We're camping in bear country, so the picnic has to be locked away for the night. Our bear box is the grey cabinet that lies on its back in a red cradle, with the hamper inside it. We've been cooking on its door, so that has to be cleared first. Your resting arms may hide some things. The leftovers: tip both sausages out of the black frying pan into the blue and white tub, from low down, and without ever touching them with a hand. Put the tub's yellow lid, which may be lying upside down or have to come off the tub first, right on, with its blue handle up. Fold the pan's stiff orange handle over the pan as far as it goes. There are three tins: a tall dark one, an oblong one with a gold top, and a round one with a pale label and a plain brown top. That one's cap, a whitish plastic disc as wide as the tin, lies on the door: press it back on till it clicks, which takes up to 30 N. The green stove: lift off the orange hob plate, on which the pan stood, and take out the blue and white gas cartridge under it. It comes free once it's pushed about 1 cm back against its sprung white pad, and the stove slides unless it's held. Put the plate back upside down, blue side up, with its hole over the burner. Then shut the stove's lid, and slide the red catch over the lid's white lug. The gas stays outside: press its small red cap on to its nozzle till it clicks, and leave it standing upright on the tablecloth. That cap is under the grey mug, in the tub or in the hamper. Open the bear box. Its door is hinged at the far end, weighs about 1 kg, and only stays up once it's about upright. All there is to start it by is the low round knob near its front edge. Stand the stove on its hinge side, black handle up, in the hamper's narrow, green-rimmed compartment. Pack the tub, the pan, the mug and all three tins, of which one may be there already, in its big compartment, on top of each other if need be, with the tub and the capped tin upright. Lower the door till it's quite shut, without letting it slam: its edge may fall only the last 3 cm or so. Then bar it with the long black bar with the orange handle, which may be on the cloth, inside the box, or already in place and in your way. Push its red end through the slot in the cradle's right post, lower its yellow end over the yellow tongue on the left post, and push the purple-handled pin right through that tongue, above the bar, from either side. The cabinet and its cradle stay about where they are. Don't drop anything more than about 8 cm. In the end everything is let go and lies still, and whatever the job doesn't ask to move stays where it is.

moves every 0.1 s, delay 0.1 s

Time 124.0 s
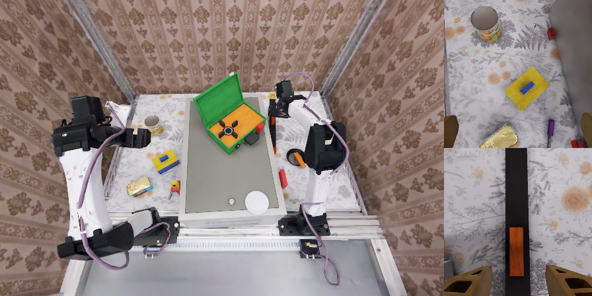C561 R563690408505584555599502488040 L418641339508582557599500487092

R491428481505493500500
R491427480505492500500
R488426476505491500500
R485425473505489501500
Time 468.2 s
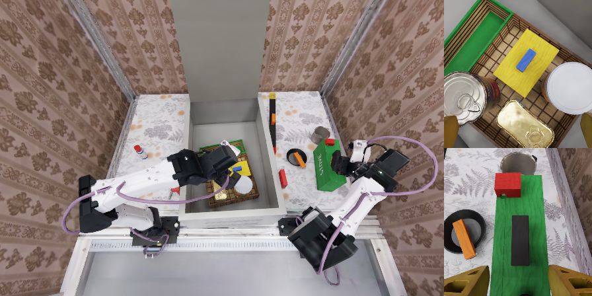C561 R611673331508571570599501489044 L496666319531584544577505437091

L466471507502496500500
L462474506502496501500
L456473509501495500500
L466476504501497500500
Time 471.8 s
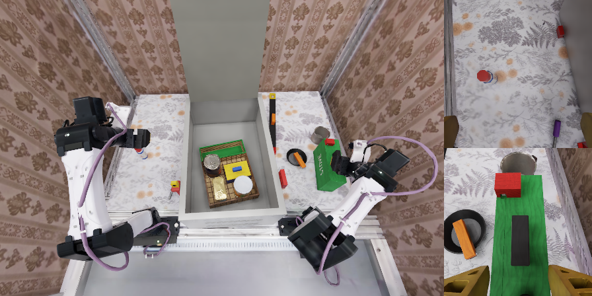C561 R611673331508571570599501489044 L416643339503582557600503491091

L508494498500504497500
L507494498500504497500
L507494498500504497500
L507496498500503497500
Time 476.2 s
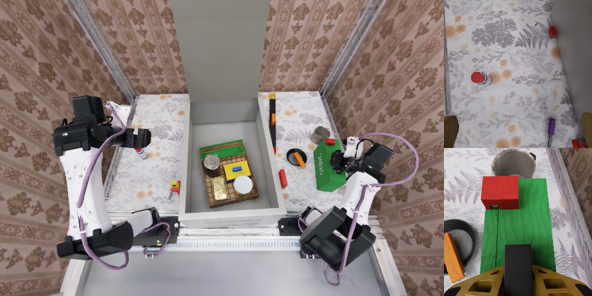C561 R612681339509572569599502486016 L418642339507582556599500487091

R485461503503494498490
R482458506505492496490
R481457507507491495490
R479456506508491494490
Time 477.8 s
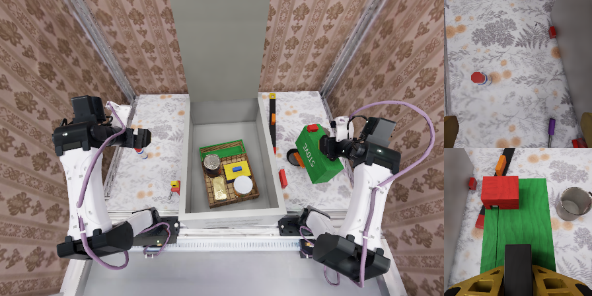C561 R587653340487573567599503517016 L418642339507582557599500487092

R480458503508493497490
R480459504508494497490
R481460504508494498490
R481461503508495498490
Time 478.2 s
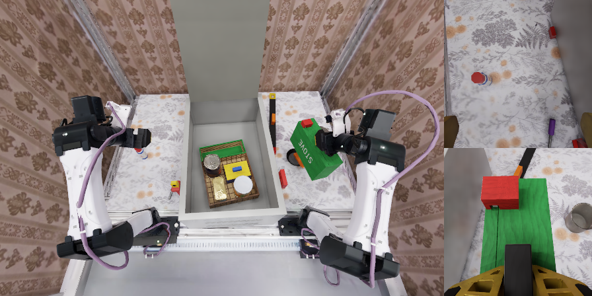C561 R580645340481572567596500527016 L418641339507582557599500487092

R482460503508495499490
R481460503508495499490
R481460503508495499490
R481461502508495499490
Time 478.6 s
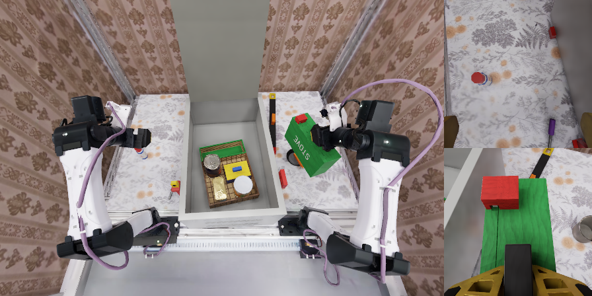C561 R574638341476572565594500534016 L418641339507582557599500487092

R481460502509495499490
R481461502509495499490
R480462503509495500490
R479463504509495500490
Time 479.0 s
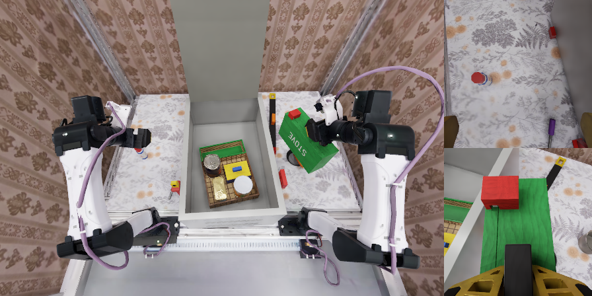C561 R567631341471572564591498542016 L418641339507582557599500487092

R477466504509496501490
R476468505510496501490
R475471506510496501490
R476472508510497502490
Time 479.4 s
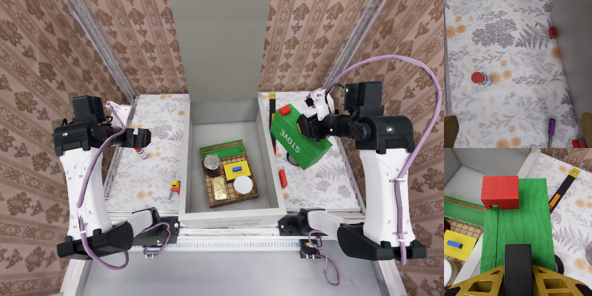C561 R558627341466571561586498551016 L418641339507582557599500487092

R477474509510498502490
R480474510511499502490
R484474510512500503490
R491472511513501503490
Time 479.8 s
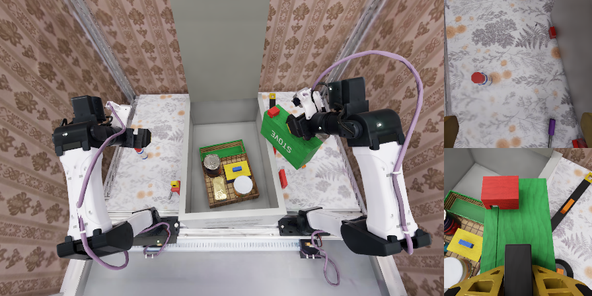C561 R550627341462573557582498557016 L418641339507582557599500487092

R492471511513501504490
R491471512513501504490
R489471513513500504490
R489471513513499504490
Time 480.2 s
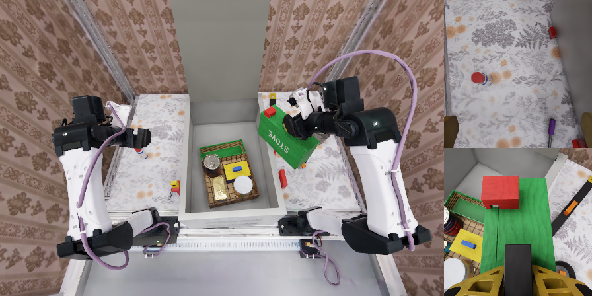C561 R548627342462573556582498558016 L418641339507582557599500487092

R489471513513499504490
R489471512513499504490
R491471511513500504490
R494471510513501505490
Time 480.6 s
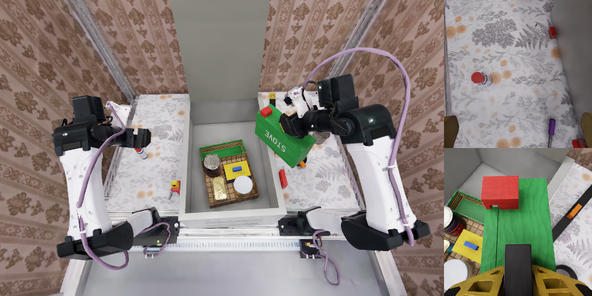C561 R545627343460574555580498560016 L418641339507582557599500487092

R496471510513502505490
R497471510513502505490
R497471510513502505490
R497471510513502505490
R497473510513501504490
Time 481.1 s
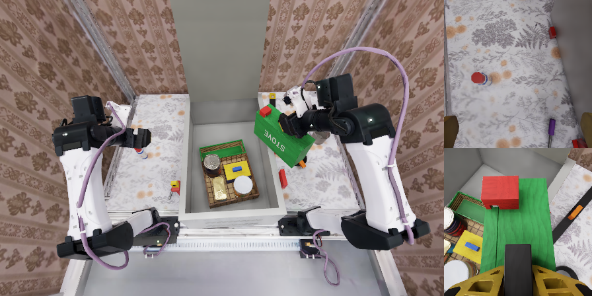C561 R544626343460573555580498560016 L418641339507582557599500487092

R497477509511501504490
R498482506509501503490
R499487503506501502490
R500491500505500501490
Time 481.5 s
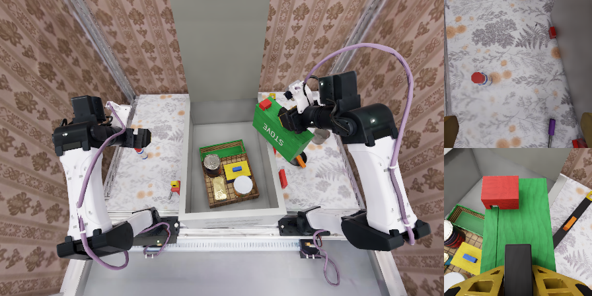C561 R543622345459568561581496559016 L418641339507582557599500487092

R501494499503500501490
R501496498
hold
hold
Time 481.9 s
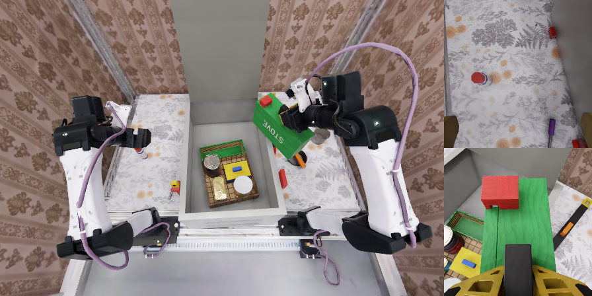C561 R543620345458565564581495559016 L418641339507582557599500487092

R500502500
R500502500
R500502500
R500502500
R500502500
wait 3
R490501502500498500490
R481501504500496500490
R473501506500494500490
R470500511500495500490
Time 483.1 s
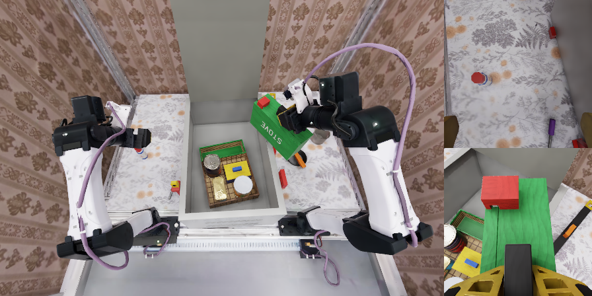C561 R540620344456565562579495561016 L418641339507582557599501487092

R470500515501495500490
R470499515501496500490
R471498514502496500490
R470496514502496500490
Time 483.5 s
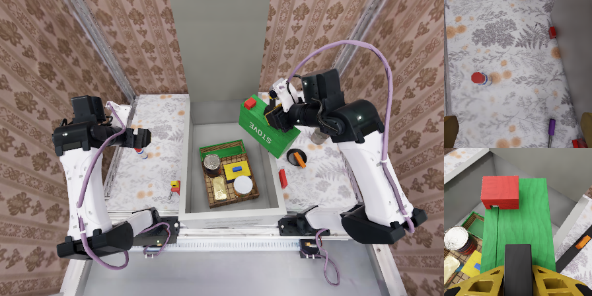C561 R531620346451565558573495568016 L418641339507582557599501487092

R470496514502496501490
R470497514501496501490
R470498514501495500490
R469499513501495500490
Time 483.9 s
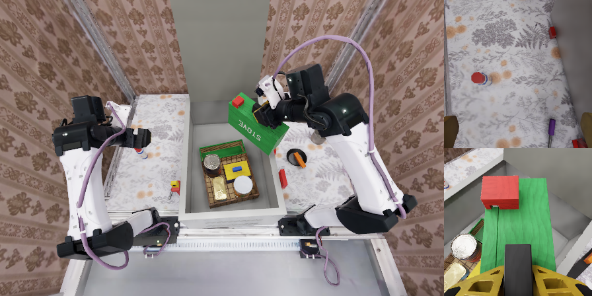C561 R521619348447565555568495573016 L418641339507582557599501487092

R468499513501495500490
R468500512501495500490
R468499512501495500490
R468500512501494500490
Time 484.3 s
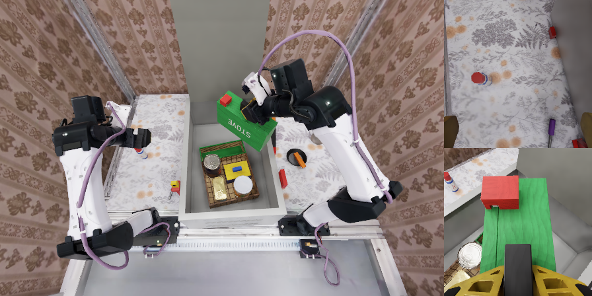C561 R512619350443564551563495577016 L418641339507582557599501487092

R468500511501493500490
R468501511502492500490
R468505509502489499490
R467509507502486499490
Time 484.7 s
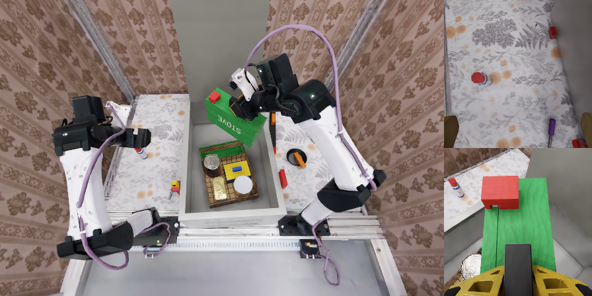C561 R503618353440563549559494580016 L418641339507582557599501487092

R469513505502483499490
R472517504503480499490
R477519502503479499490
R481523502502478499490
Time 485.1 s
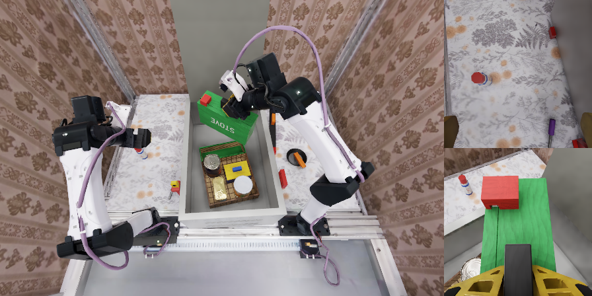C561 R497621354435563542549492587016 L418641339507582557599501487092

R485530502501478498490
R488534503500479497490
R490536503500479497490
R490535501500478498490
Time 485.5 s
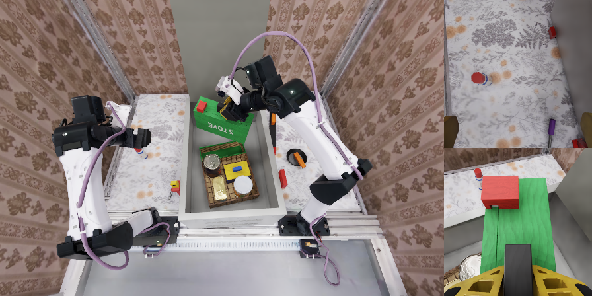C561 R494626354430563532533490594016 L418641339507582557599501487092

R490534500500477498490
R490535499499477498490
R491536498498477498490
R492538496497477498490
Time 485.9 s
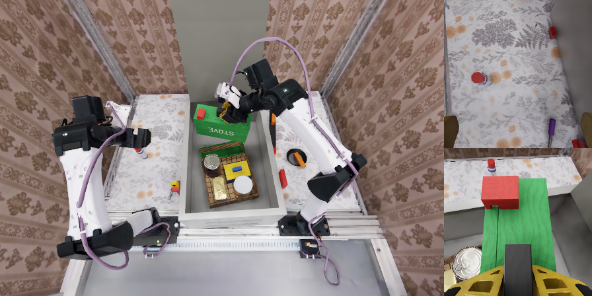C561 R493633355426564521517487598016 L418641339507582557599501487092

R494538495497477498490
R495539493496477497490
R496541491495477497490
R497543489494478497490
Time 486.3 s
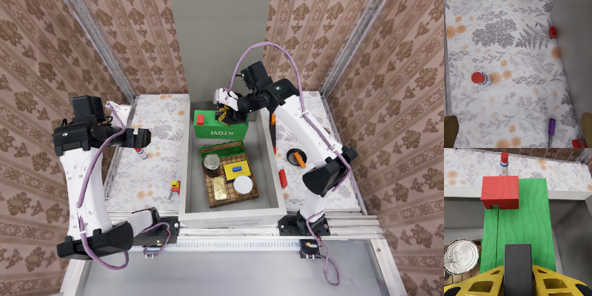C561 R491640357425565511499482598016 L418641339507582557599501487092

R499540487493482498490
R501536485492486499490
R501534485491488499490
R500529487492490500490
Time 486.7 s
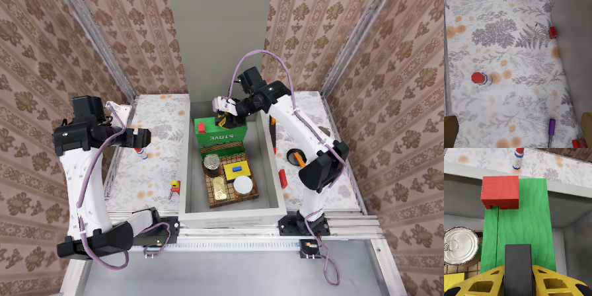C561 R491648357426567503486481597016 L418641339507582557599501487092

R499521489493492501490
R499522490492494501490
R499521490491495501490
R499521490491495501490
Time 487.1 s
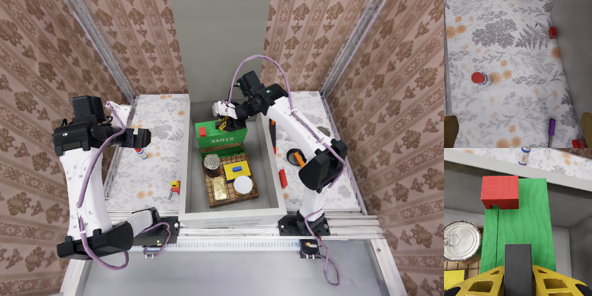C561 R491652357427568500483481597016 L418641339507582557599501487092

R500520490491495501490
R500520489491495501490
R500517489491495501490
R500515489491495501490
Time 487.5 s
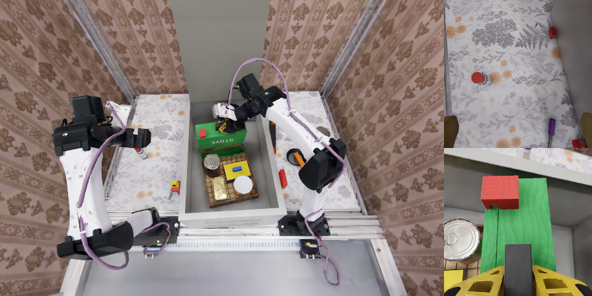C561 R491655357427568500483482597016 L418641339507582557599501487092

R500512489491496501490
R500512489491496501490
R501513489491496501490
R501513488491496501490
R501512489491496500490
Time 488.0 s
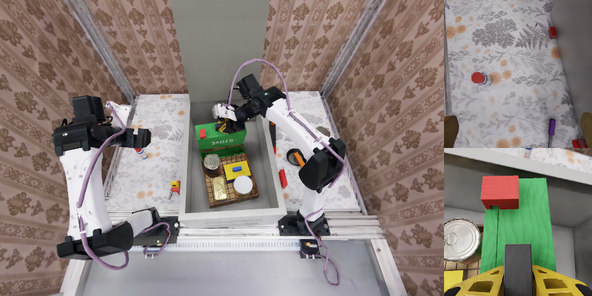C561 R491656356426568498482483597016 L418641339507582557599501487092

R500509491493497500490
R501506493494498499490
R502504494496499499490
R502502495497499499490
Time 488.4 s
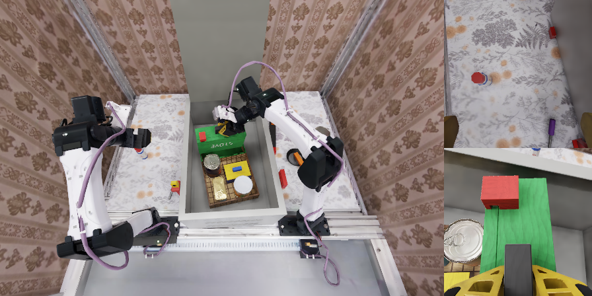C561 R490658355426567493479487597016 L418641339507582557599501487092

R501501497
R501500499
hold
hold
